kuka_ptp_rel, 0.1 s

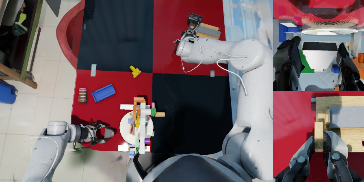R joints 18 -40 -67 -73 90 31 -36, 488 -628 87, 43 -70 -58, -85 -53 1, 13. L joints -5 -73 57 -59 -110 39 -61, 347 100 63, -50 -58 -65, 77 -63 -3, 54. Camera 253 -33 994, 17 -14 -97, -64 -77 0

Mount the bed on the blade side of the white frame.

R: PTP_REL {A1 0.54, A2 0.37, A3 -0.23, A4 -0.69, A5 -0.30, A6 -0.02, A7 -0.04}
R: GRIP(0.0)
L: GRIP(13.7)
